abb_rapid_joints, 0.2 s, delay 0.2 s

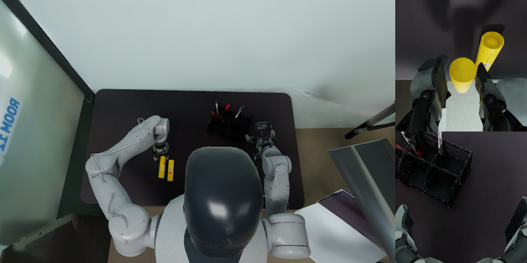R joints -90 -79 94 -126 -76 -4 64, 453 -247 196, 80 13 -59, 15 -99 -1, 121. L joints 21 -52 -5 -75 3 34 -88, 345 238 61, -39 0 -92, -1 -100 0, 32. Camera 29 35 1310, 36 2 -93, 3 -100 -1
T_ROB_R: MoveAbsJ [-89.6,-79.3,93.8,-126.2,-75.7,-4.1,63.8], vmax, fine, tool0;
T_ROB_R: g_MoveTo 120.6;
T_ROB_L: MoveAbsJ [21.3,-51.7,-5.3,-75.3,2.8,34.4,-87.5], vmax, fine, tool0;
T_ROB_L: g_MoveTo 31.5;

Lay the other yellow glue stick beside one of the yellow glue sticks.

T_ROB_L: MoveAbsJ [19.9,-51.7,0.4,-73.3,-2.3,33.1,-83.9], vmax, fine, tool0;
T_ROB_L: g_MoveTo 0.0;
